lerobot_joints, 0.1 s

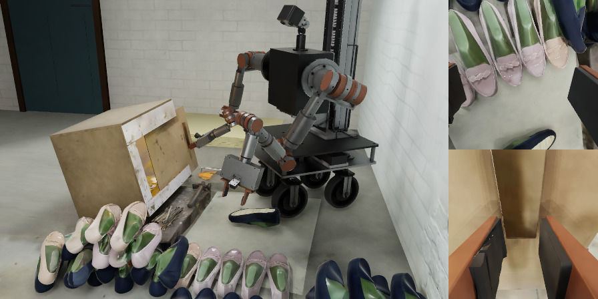R joints -91 72 52 -119 -46 101 79, 387 -386 255, 67 -52 -52, -61 -79 -1, 22. L joints -113 -107 75 -120 23 120 -27, 458 447 339, 28 0 -96, 62 -77 18, 72. Camera 945 1679 1012, -32 -88 -34, -94 34 0
{"right_j1.pos": -91.5, "right_j2.pos": 72.2, "right_j3.pos": 51.6, "right_j4.pos": -119.4, "right_j5.pos": -45.6, "right_j6.pos": 101.4, "right_j7.pos": 79.4, "right_grip.pos": 30, "left_j1.pos": -113.0, "left_j2.pos": -106.8, "left_j3.pos": 74.8, "left_j4.pos": -119.8, "left_j5.pos": 22.6, "left_j6.pos": 120.0, "left_j7.pos": -26.5, "left_grip.pos": 100}

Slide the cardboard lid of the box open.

{"right_j1.pos": -99.3, "right_j2.pos": 65.2, "right_j3.pos": 49.2, "right_j4.pos": -123.2, "right_j5.pos": -51.2, "right_j6.pos": 100.5, "right_j7.pos": 85.9, "right_grip.pos": 22, "left_j1.pos": -113.0, "left_j2.pos": -106.8, "left_j3.pos": 74.8, "left_j4.pos": -119.8, "left_j5.pos": 22.6, "left_j6.pos": 120.0, "left_j7.pos": -26.5, "left_grip.pos": 100}
